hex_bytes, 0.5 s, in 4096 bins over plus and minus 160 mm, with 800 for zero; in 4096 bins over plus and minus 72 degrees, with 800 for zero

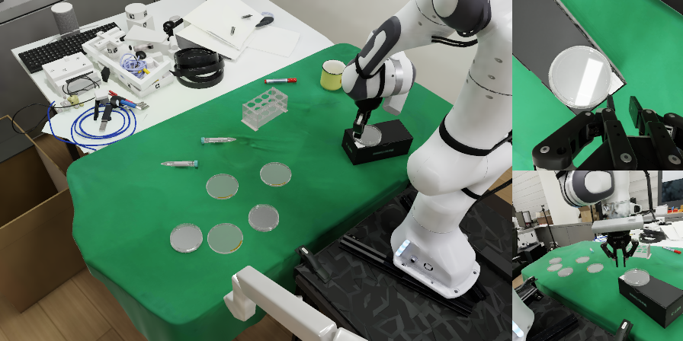R 334 921 1015, -1 100 0, -44 -1 -90, 25. Camera 1053, 1 74 68, 100 -1 0

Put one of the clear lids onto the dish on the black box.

456C149297FC8036EBB91
